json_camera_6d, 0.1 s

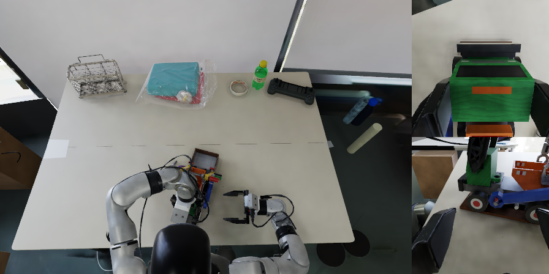R 71 243 909, -99 1 11, 4 -89 45, 78. L -68 248 891, -7 65 76, -96 -25 13, 64. Camera 995, 1 -48 -88
{"right": {"position": [0.071, 0.243, 0.909], "rotation": [-0.103, -0.451, -0.887, 0.036, -0.892, 0.450], "gripper": 0.078}, "left": {"position": [-0.068, 0.248, 0.891], "rotation": [-0.278, 0.718, -0.638, -0.958, -0.255, 0.130], "gripper": 0.064}}

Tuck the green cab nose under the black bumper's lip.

{"right": {"position": [0.071, 0.243, 0.909], "rotation": [-0.103, -0.452, -0.886, 0.035, -0.892, 0.451], "gripper": 0.079}, "left": {"position": [-0.068, 0.246, 0.894], "rotation": [-0.276, 0.680, -0.679, -0.957, -0.258, 0.131], "gripper": 0.023}}
